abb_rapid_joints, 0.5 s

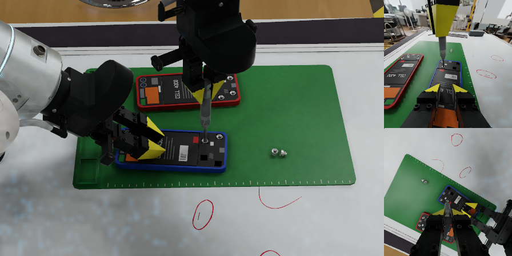R joints -120 39 -7 96 -71 31 -69, 737 -3 119, -1 0 -100, -50 87 1, 14. L joints 78 56 51 100 35 67 7, 724 67 42, 7 -74 -67, -100 -9 0, 24. Camera -4 29 846, 68 -1 -73, -2 -100 0
T_ROB_R: MoveAbsJ [-120.4,38.5,-6.9,95.7,-71.3,31.2,-69.2], vmax, fine, tool0;
T_ROB_R: g_MoveTo 14.0;
T_ROB_L: MoveAbsJ [78.4,56.4,50.5,99.7,35.0,67.2,6.8], vmax, fine, tool0;
T_ROB_L: g_MoveTo 24.3;

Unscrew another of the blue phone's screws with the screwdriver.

T_ROB_R: MoveAbsJ [-116.2,38.3,-7.1,95.7,-75.5,27.4,-130.8], vmax, fine, tool0;
T_ROB_R: g_MoveTo 0.0;
T_ROB_L: MoveAbsJ [78.4,56.3,50.7,99.7,35.1,67.3,6.7], vmax, fine, tool0;
T_ROB_L: g_MoveTo 24.4;
